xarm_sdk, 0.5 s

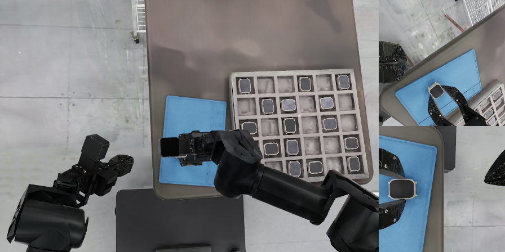R 320 76 -128, -2 24 -97, 100 6 -1, 39. L 294 228 -84, 28 -52 -81, -56 -77 30, 0. Camera 281 190 843, 12 -15 -98, -2 -99 14
right.set_servo_cartesian([319.8, 75.5, -128.4, -179.5, -14.1, 93.1])
right.set_gripper_position(330)
left.set_servo_cartesian([294.4, 228.2, -83.8, 159.8, -30.2, -25.5])
left.set_gripper_position(0)

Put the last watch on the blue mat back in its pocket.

right.set_servo_cartesian([302.0, 15.7, -86.4, -180.0, -14.0, 93.3])
right.set_gripper_position(242)
left.set_servo_cartesian([294.3, 228.1, -83.8, 159.8, -30.2, -25.5])
